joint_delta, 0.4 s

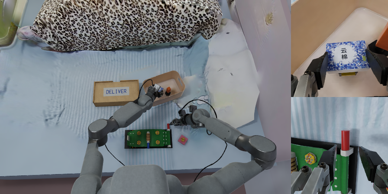R joints 13 27 -80 95 132 -35 17, 432 -211 74, 9 41 -91, -2 -91 -42, 37. L joints 2 -88 60 -45 -80 19 -16, 713 -132 65, 62 -36 -70, -50 -87 0, 54. Camera 55 -22 1418, 40 -1 -91, -3 -100 -1

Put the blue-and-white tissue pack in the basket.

R537507454499509512484499 L507488506527506490514466
